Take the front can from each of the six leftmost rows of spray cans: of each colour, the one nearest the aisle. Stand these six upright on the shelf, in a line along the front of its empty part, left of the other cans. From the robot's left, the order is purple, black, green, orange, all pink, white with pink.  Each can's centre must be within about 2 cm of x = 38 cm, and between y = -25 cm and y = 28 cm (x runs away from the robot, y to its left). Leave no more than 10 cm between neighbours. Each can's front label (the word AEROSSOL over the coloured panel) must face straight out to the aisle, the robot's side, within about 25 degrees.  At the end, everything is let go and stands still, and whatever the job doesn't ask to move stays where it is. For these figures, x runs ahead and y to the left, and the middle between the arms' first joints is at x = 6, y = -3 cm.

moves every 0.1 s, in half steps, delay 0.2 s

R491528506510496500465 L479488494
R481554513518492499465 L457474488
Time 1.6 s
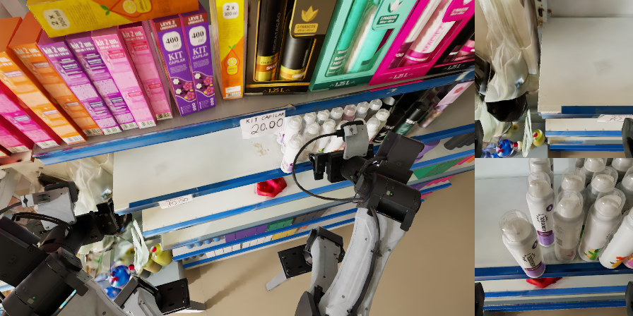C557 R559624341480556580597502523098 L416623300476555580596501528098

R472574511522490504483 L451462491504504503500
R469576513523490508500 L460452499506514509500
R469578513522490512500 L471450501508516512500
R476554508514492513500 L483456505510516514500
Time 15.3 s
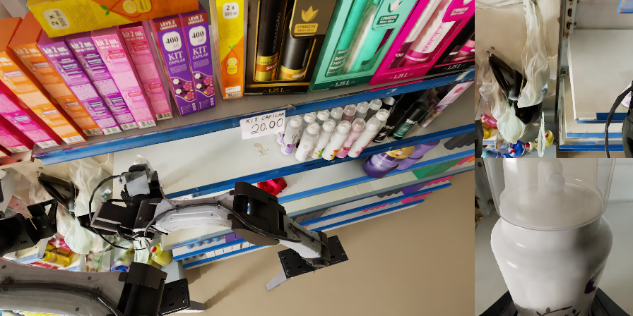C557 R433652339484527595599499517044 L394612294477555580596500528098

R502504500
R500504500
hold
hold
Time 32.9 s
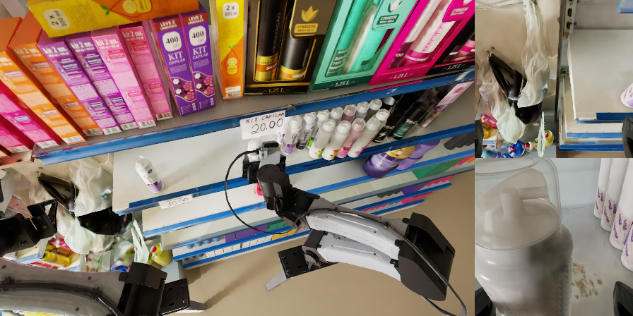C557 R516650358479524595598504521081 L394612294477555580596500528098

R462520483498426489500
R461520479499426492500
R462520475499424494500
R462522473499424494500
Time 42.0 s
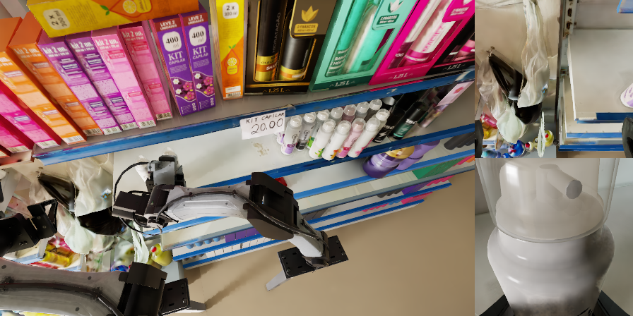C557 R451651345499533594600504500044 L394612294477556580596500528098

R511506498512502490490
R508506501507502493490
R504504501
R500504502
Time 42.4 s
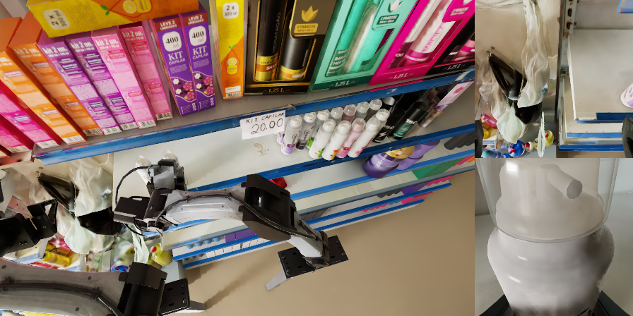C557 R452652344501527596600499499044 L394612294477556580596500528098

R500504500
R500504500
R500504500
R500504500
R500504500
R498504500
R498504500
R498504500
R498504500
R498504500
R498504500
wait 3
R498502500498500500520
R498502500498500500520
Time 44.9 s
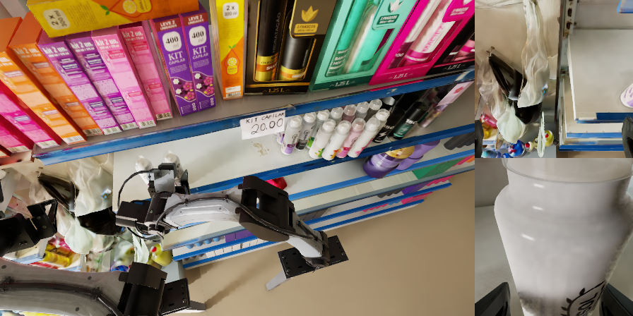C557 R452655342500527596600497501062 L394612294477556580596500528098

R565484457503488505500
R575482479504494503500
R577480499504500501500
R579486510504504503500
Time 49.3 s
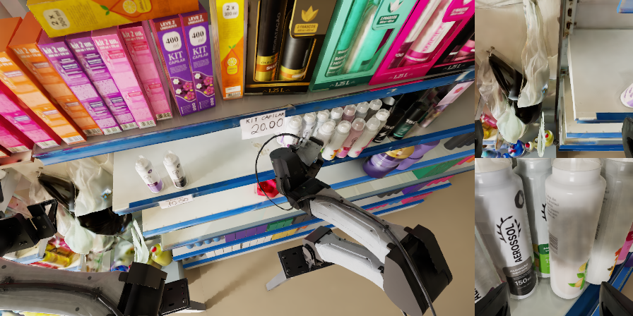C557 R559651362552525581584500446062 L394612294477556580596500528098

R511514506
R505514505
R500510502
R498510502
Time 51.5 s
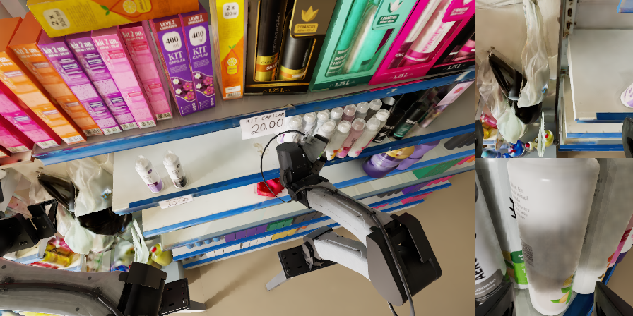C557 R567656366560528575579496438055 L394612294477556580596500528098

R502472523508506503500
R502472521508506503500
R504474521508506503500
R506474521510506504500
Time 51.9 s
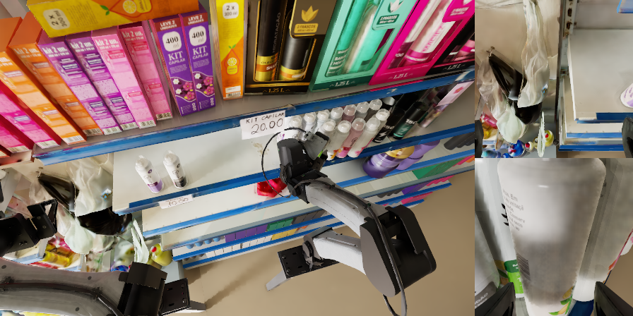C557 R568656368563528573576495436055 L394612294477556580596500528098

R506474521510506504500
R503474517508504503500
R497474516506502503500
R496474513508500503500
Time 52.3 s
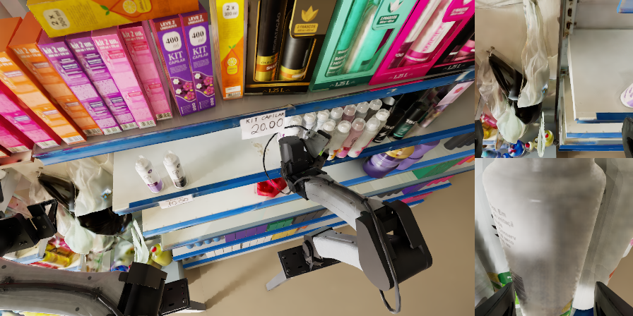C557 R570656369565528571574496433055 L394612294477556580596500528098

R496476511506500503500
R496478511
R494478511506500503500
R497482508
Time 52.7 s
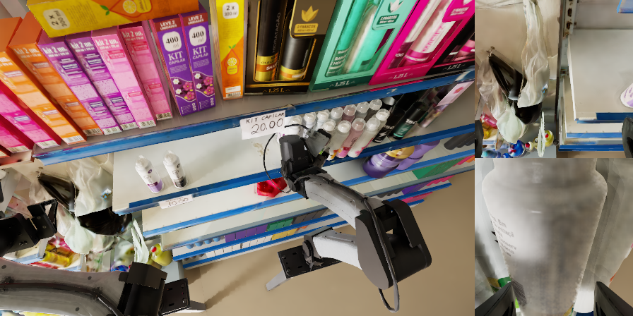C557 R570655370565528571574496433055 L394612294477556580596500528098

R497492504
R500496502
hold
hold
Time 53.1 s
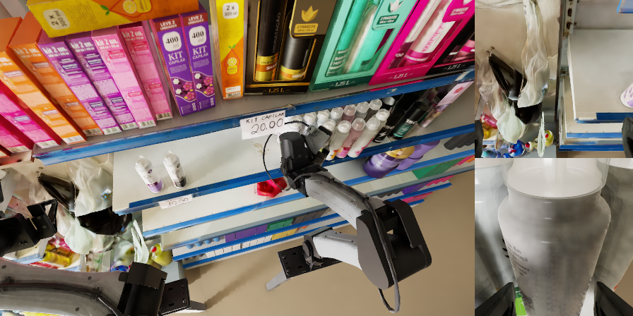C557 R570653371565527571574498433055 L394612294477556580596500528098

hold
hold
R500500500500500500460
R500500500500500500460
R500500500500500500460
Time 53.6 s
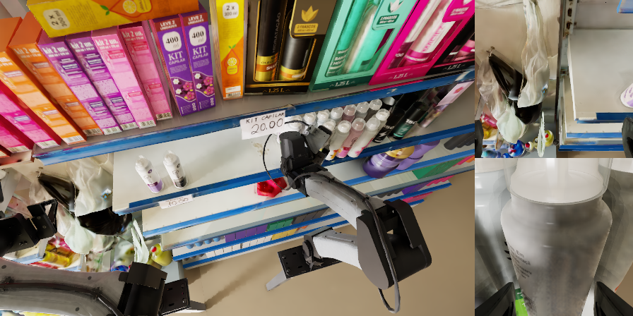C557 R570652371565527571574498433043 L394612294477556580596500528098

R500500500500500500460
R500500500500500500460
R498494498
R496488497
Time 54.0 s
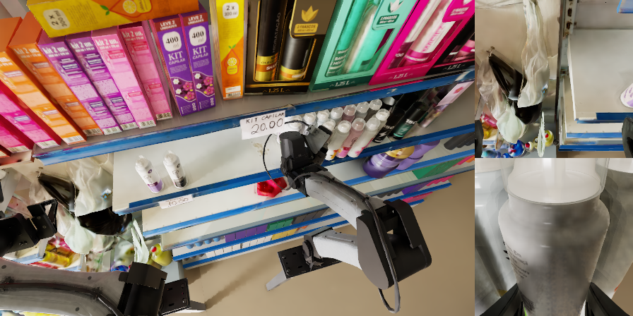C557 R570652371565527571574498433043 L394612294477556580596500528098

R495482495
R493476493
R487476483506500501490
R478476478510498502490
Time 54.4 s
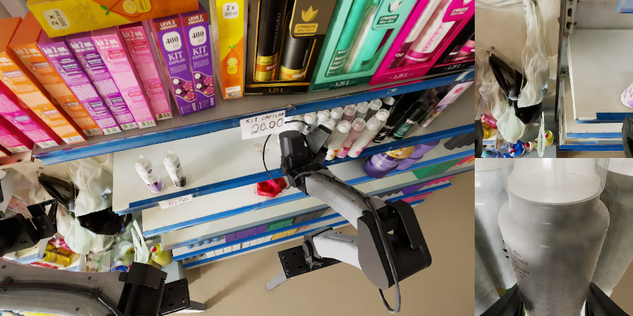C557 R570652371565529570574495433043 L394612294477556580596500528098

R467478466512498502490
R465478457512500502490
R454476449514500502490
R447478446515500505490
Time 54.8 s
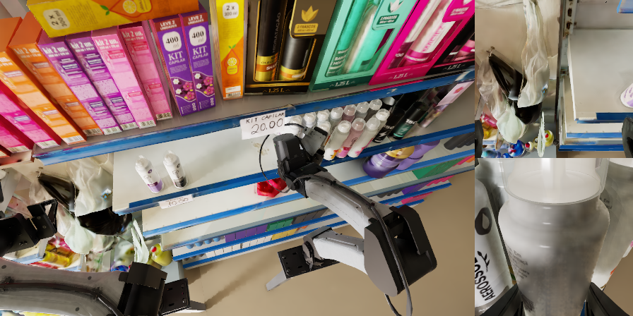C557 R565652367562530572577493437043 L394612294477556580596500528098

R462476465521502508490
R453478478526502513490
R441478479521500508490
R444476484523500508490
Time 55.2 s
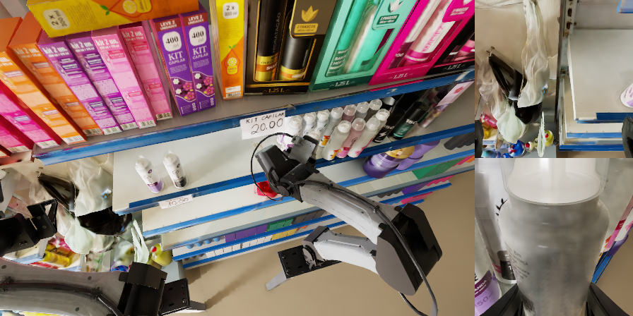C557 R557652359559532574580490441043 L394612294477556580596500528098

R437478501528498515490
R430478508526496515490
R417478512521492508490
R441478510519494505490
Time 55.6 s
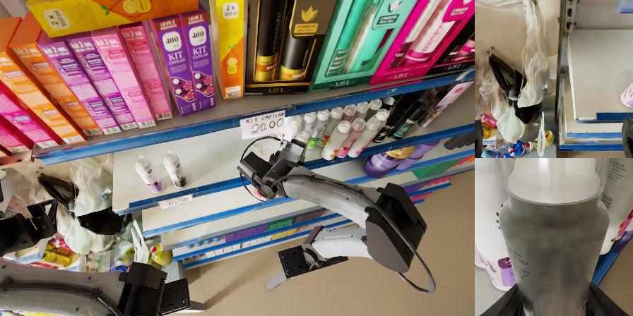C557 R546652357556532577582491444043 L394612294477556580596500528098

R447480513520496503490
R453480514516496501490
R449484515514494498490
R464482510515496497490
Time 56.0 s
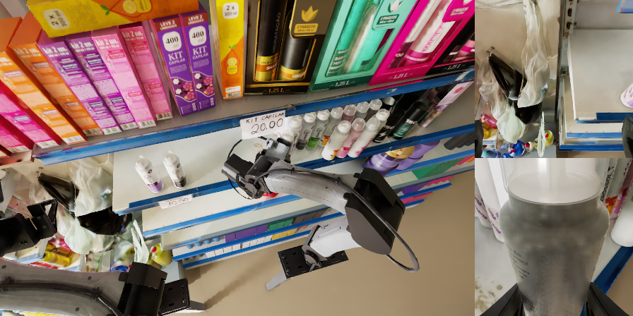C557 R536652359551532580585496447043 L394612294477556580596500528098

R470482509515496497490
R472484509513498496490
R479484506513498496490
R479484504513498496490
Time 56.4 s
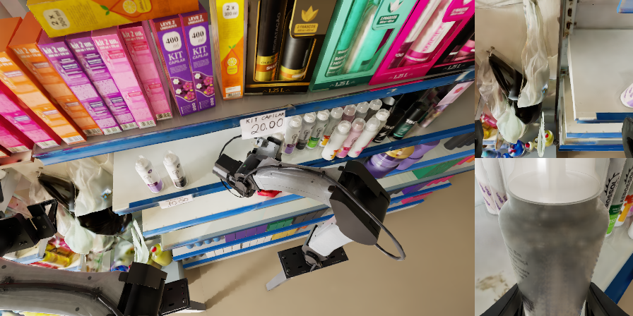C557 R529652361549531581586497449043 L394612294477556580596500528098

R481484503511496496490
R479486504511496496490
R485492503511498496490
R489498502511498496490
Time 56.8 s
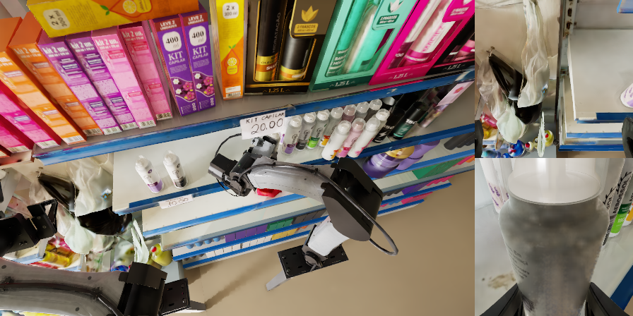C557 R527652361549531582586498449043 L394612294477556580596500528098

R494502501509498495490
R496502499507498497490
R498500498507498495490
R499502496505498493490
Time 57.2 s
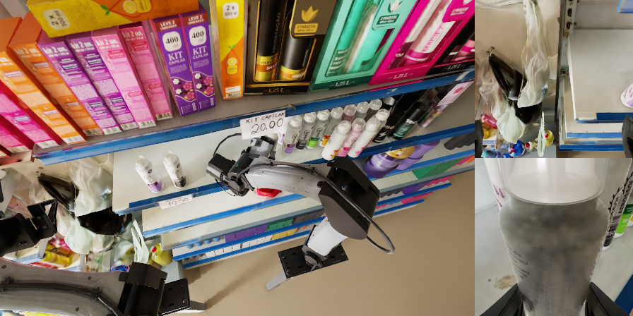C557 R525652362548530582586499449043 L394612294477556580596500528098

R501502496505498493490
R501502496505498493490
R501502496505498493490
R503502496503498492490
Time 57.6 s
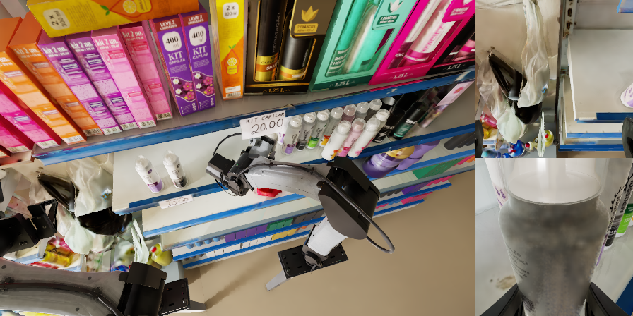C557 R525652362548530582586500450043 L394612294477556580596500528098

R503500496503500492490
R504500499
hold
hold
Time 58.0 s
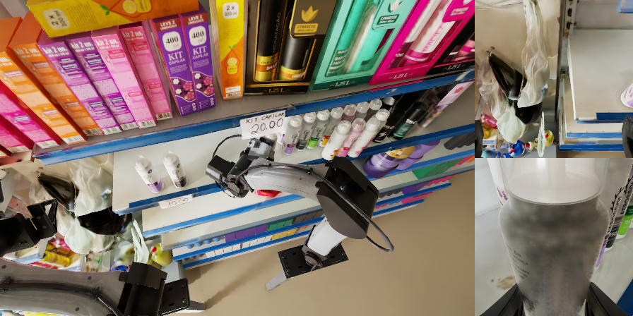C557 R525653362548527583587499450043 L394612294477556580596500528098

hold
hold
R502500498500500502539
R500500498500500502539
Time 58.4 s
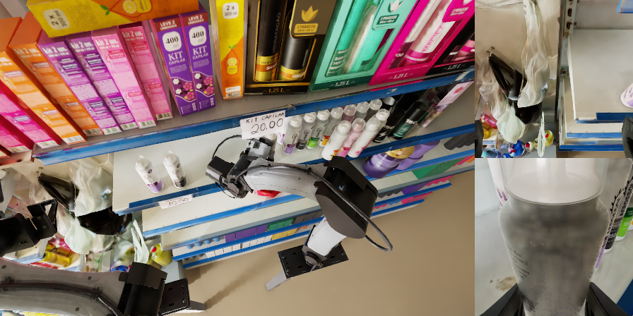C557 R525653362548526584587499450043 L394612294477556580596500528098

R500500500500500502532
hold
hold
hold
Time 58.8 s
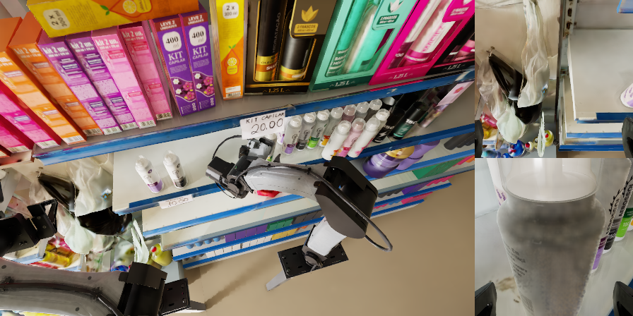C557 R525653362549526584587498450081 L394612294477556580596500528098

hold
R500500500498484502500
R502498500498468500500
R511494496492456486500
R511500496484448467500
R506514499481444458500
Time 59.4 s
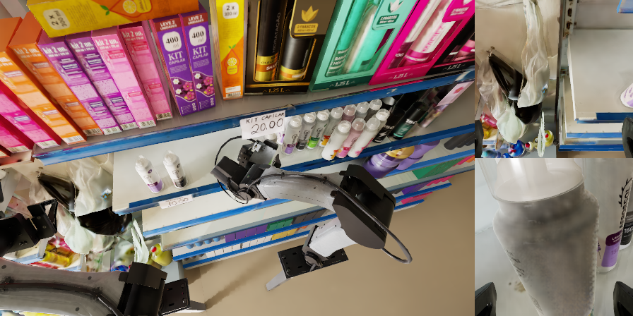C557 R524652362538524589589516458081 L394612294477556580596500528098

R498520502483440458500
R489518504486438465500
R483514505489436472500
R475512506492434478500
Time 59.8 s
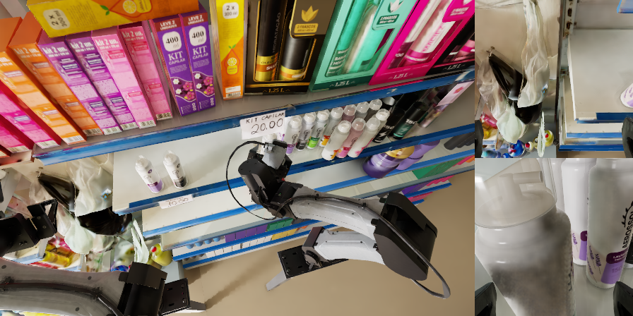C557 R527651362518523596597509479081 L394612294477556580596500528098

R469510503495432485500
R465508502496430489500
R462506499497428491500
R458502497499428494500
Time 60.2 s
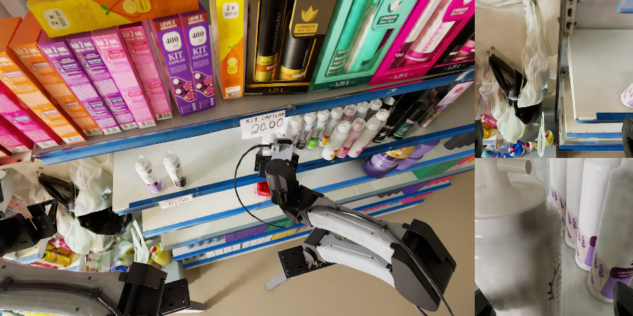C557 R529652363496525597600502503081 L394612294477556580596500528098

R454502494499426496500
R455502490500426498500
R453502488500424498500
R454500484502422498500
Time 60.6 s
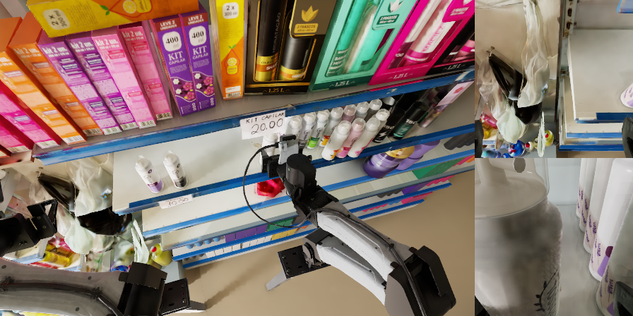C557 R529653366470528591595501531081 L394612294477556580596500528098

R452496481502422498500
R452488481506422501500
R454474482510422504500
R458462484513440504500
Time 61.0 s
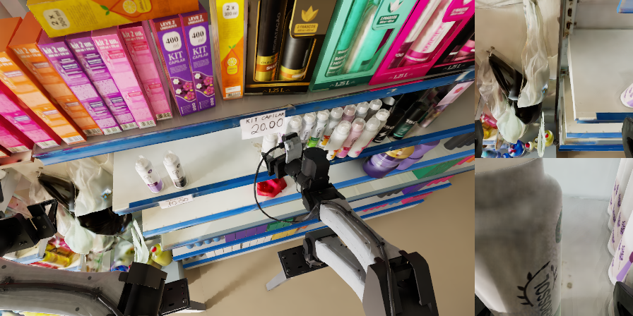C557 R528657366449531580585502553081 L394612294477556580596500528098

R462456485515456505500
R470462487513470504500
R483466495511482504500
R488468500510486502500
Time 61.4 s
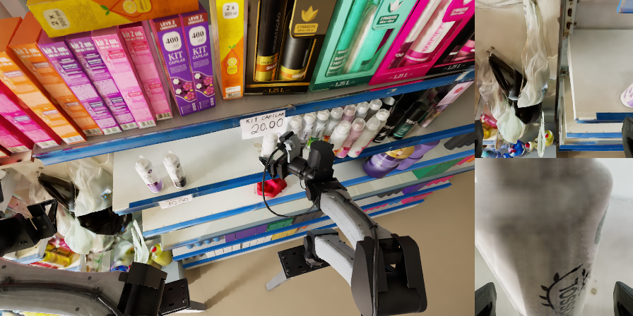C557 R524657364432531567571504571081 L394612294477556580596500528098

R491470503510490502500
R491476503508492501500
R496490499504494501500
R498494502
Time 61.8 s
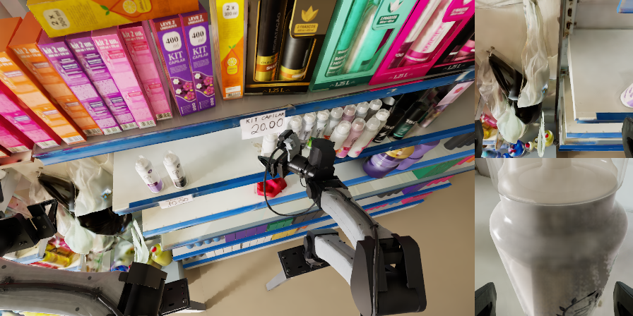C557 R523654363428528564566502575081 L394612294477556580596500528098

R500494502
hold
hold
hold
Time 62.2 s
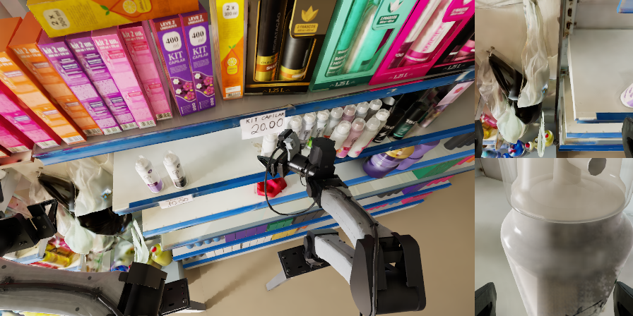C557 R522653363427527562565501576081 L394612294477556580596500528098

hold
R502500500500502500460
R502500500500502500460
R500500500500502500460
R500500500500502500460
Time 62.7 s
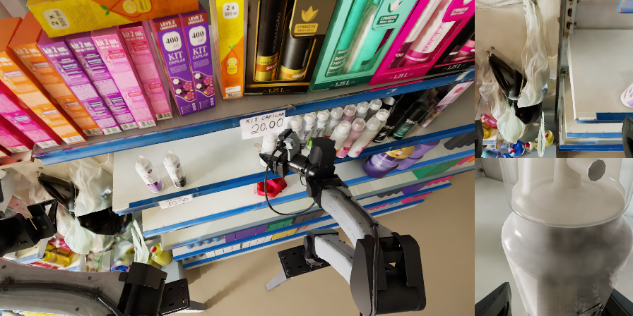C557 R522653363427527563565501576044 L394612294477556580596500528098

R500500500500502500460
R502500500500502500460
R502494500
R500488500
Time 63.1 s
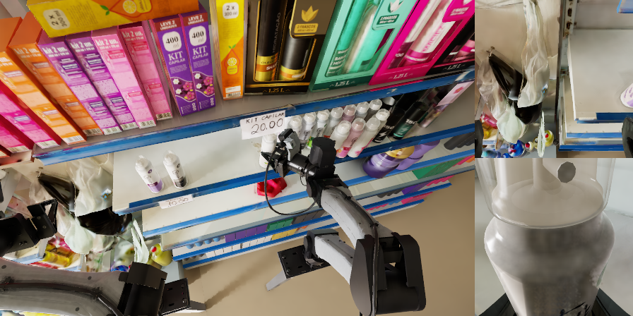C557 R522653363427527563565501576044 L394612294477556580596500528098

R500482500
R500474502
R500476502
R498478502
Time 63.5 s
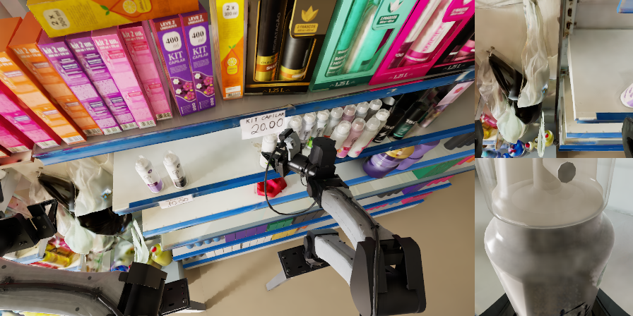C557 R523652363428528563566502575044 L394612294477556580596500528098

R498486500
R498488500
R498488500
R498488500
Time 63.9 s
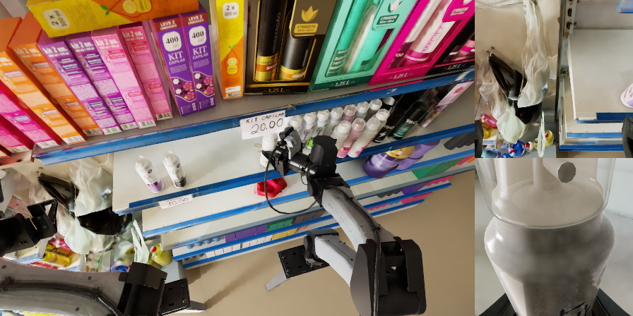C557 R523651364428528563566501575044 L394612294477556580596500528098

R498488500
R498492500
R498496500
hold
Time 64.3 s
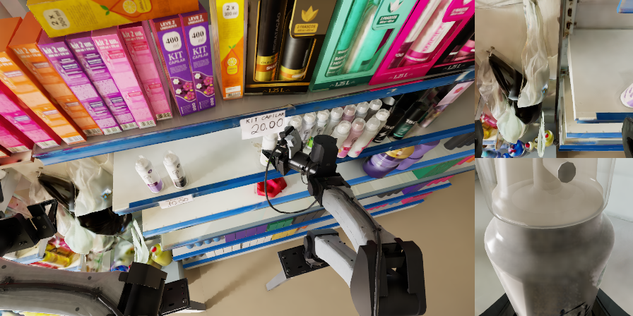C557 R523650364428527564566500575044 L394612294477556580596500528098

hold
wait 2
R484500497498504502490
R472502495498510502490
R465502494500518500490
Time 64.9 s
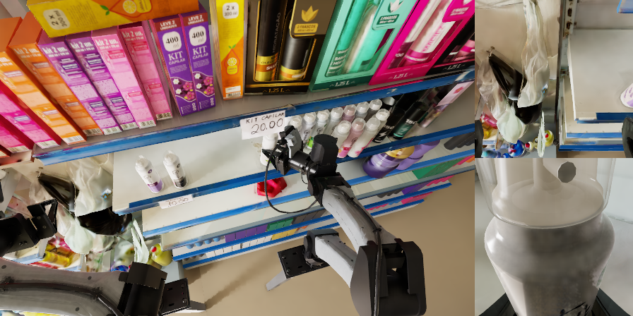C557 R523649364428527564566501575044 L394612294477556580596500528098

R468506498500528500490
R474518499496534499490
R479530502492538497490
R485536503492540497490
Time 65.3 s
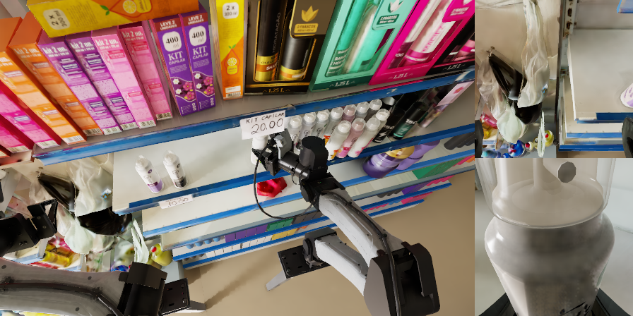C557 R512645361429524566568499573044 L394612294477556580596500528098

R487532506494542497490
R487534506494544497490
R487538506493544495490
R485532505495546495490
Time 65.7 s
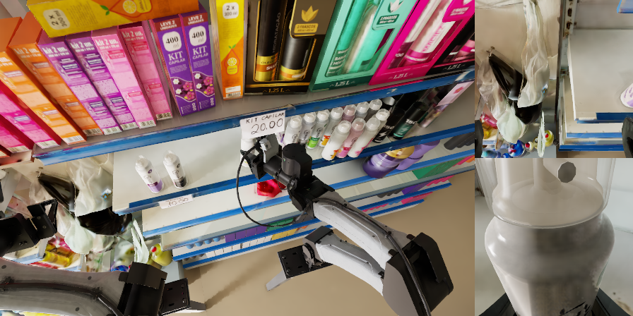C557 R505645359435524572575500566044 L394612294477556580596500528098

R483520507498548498490
R479504506502550500490
R477492506504552501490
R475490504506554501490
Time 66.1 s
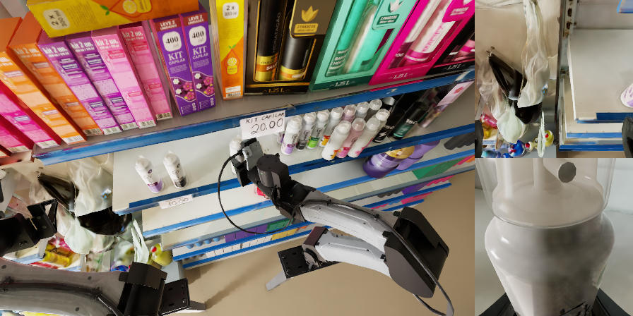C557 R496651356448530580584499555044 L394612294477556580596500528098

R475492502506554503490
R470496497504558501490
R463498491506560501490
R471492493507554505490
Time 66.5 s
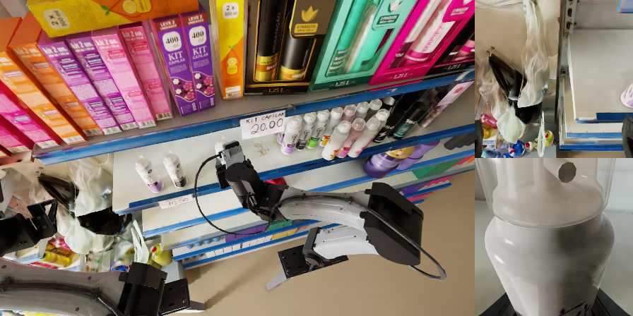C557 R487650354461530587591498541044 L394612294477556580596500528098

R477490494511552508490
R483488495511548508490
R477490492511542508490
R491490494512534510490
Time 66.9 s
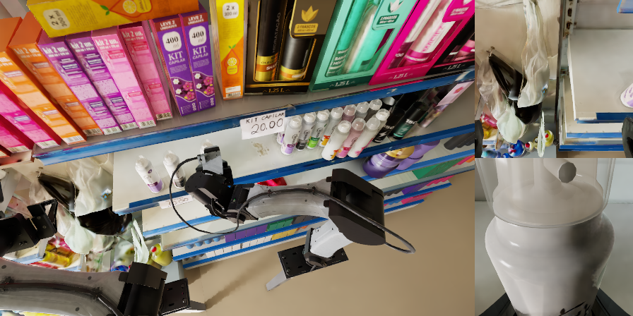C557 R478651352481532593597495522044 L394612294477556580596500528098

R494490497514528513490
R496494497513526508490
R498496498511520504490
R496498497511518504490
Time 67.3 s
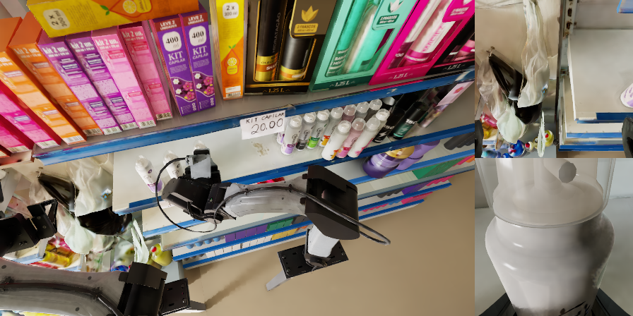C557 R473651350492531595599497510044 L394612294477556580596500528098

R496498497512516500490
R494498497512516500490
R500504498512512500490
R506508499512510500490
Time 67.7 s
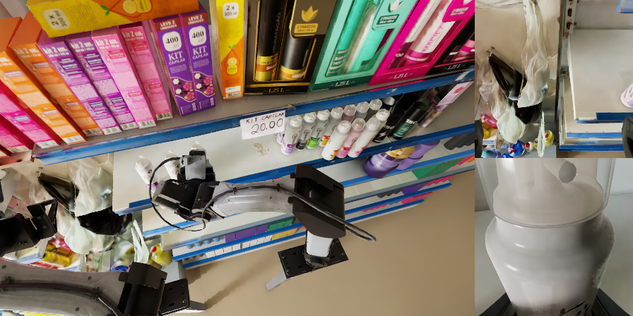C557 R471651349497532595600498504044 L394612294477556580596500528098

R510512500513510496490
R512514500511508494490
R510510500511508494490
R512506500511506494490
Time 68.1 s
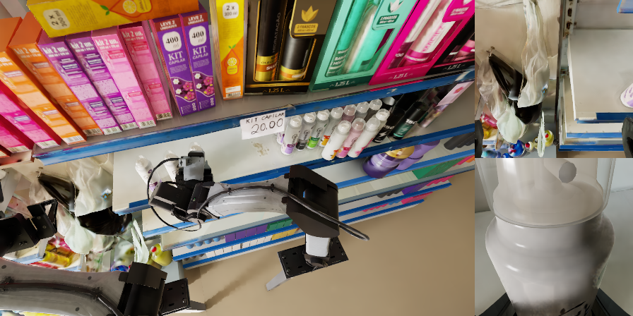C557 R470652349498531595600501502044 L394612294477556580596500528098

R512506500512506492490
R512506500512506490490
R514508498510506490490
R514508498510506490490
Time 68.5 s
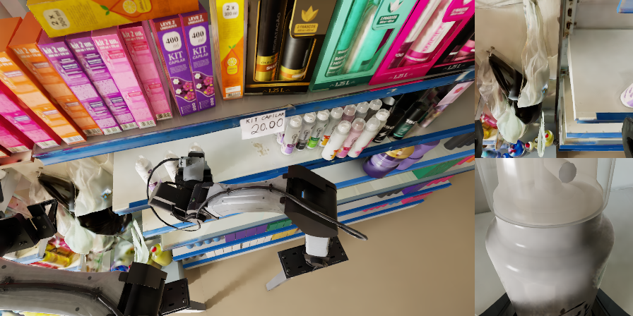C557 R470652349498530595600502501044 L394612294477556580596500528098

R512508500508504491490
R512506500505504493490
R506504501
hold
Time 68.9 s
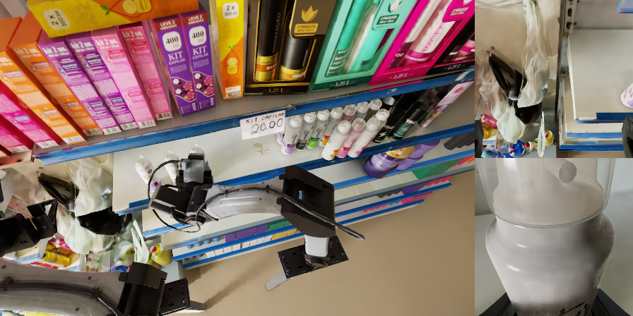C557 R471652349501527596600500499044 L394612294477556580596500528098

hold
hold
hold
hold
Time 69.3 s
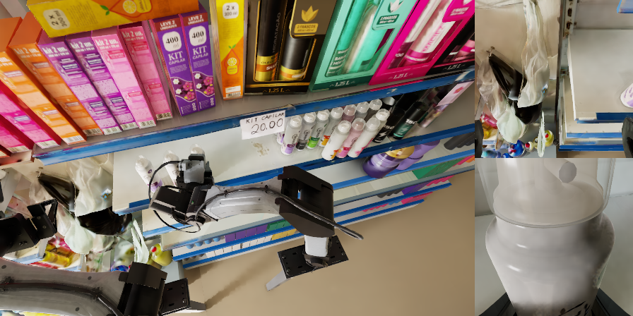C557 R471653349502526597600498498044 L394612294477556580596500528098

hold
R500500500498498502520
R500502500498498502520
R500502500498498500517
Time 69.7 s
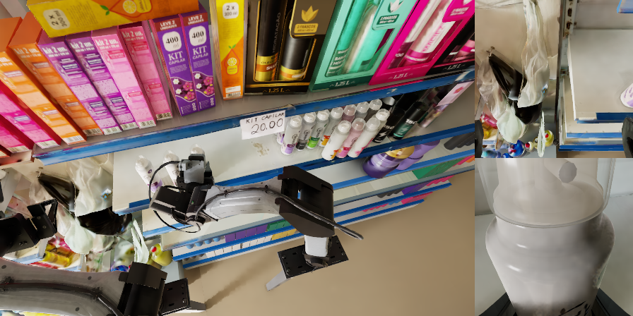C557 R471653349502526597600498498045 L394612294477556580596500528098

hold
hold
hold
R499500484498494502500
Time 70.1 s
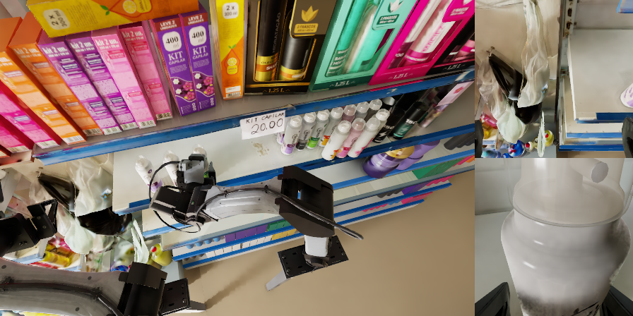C557 R471653349502526597600498498062 L394612294477556580596500528098

R498498467498490502500
R498494441497482504500
R501488423499476506500
R533486439499480508500
